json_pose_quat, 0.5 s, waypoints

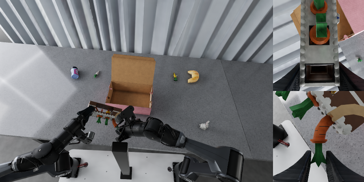R 136 34 157, 21 63 -75, 75 -60 -29, 21. L 196 172 217, 87 -45 -17, 4 42 -91, 46. Camera -100 -31 834, 56 -1 -83, 3 -100 3
{"right": {"position": [0.136, 0.034, 0.157], "rotation": [0.264, -0.863, -0.361, -0.234], "gripper": 0.021}, "left": {"position": [0.196, 0.172, 0.217], "rotation": [0.436, -0.261, 0.720, -0.473], "gripper": 0.046}}

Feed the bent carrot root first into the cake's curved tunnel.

{"right": {"position": [0.142, 0.038, 0.159], "rotation": [0.260, -0.882, -0.315, -0.233], "gripper": 0.000}, "left": {"position": [0.202, 0.180, 0.223], "rotation": [0.455, -0.271, 0.713, -0.459], "gripper": 0.000}}
